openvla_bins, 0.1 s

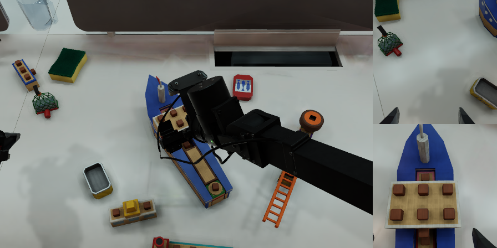R 4 -6 723, -33 -12 94, 88 -39 27, 87. L -337 17 634, 31 -14 94, 91 32 -26, 50. Camera 719, 0 -57 -82

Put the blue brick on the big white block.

138 131 122 128 128 127 255 124 121 134 124 122 120 148
